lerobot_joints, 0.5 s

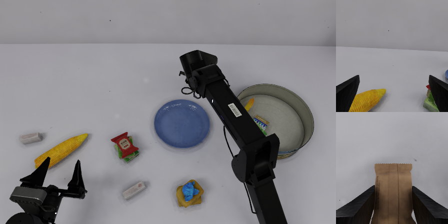R joints 24 148 145 -55 31 38, 587 -131 72, 63 -28 -73, -39 -92 1, 41. L joints -1 1 1 0 6 -5, 239 284 142, 99 -11 1, -11 -99 9, 88. Camera 16 -1 788, 52 1 -86, 2 -100 0
{"right_j1.pos": 24.0, "right_j2.pos": 148.3, "right_j3.pos": 145.1, "right_j4.pos": -54.7, "right_j5.pos": 31.3, "right_j6.pos": 38.2, "right_grip.pos": 47, "left_j1.pos": -0.6, "left_j2.pos": 1.2, "left_j3.pos": 1.0, "left_j4.pos": 0.3, "left_j5.pos": 5.8, "left_j6.pos": -4.9, "left_grip.pos": 100}

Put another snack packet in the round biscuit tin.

{"right_j1.pos": 24.1, "right_j2.pos": 148.0, "right_j3.pos": 145.9, "right_j4.pos": -54.1, "right_j5.pos": 32.3, "right_j6.pos": 38.3, "right_grip.pos": 42, "left_j1.pos": -0.6, "left_j2.pos": 1.2, "left_j3.pos": 1.0, "left_j4.pos": 0.3, "left_j5.pos": 5.8, "left_j6.pos": -4.9, "left_grip.pos": 100}
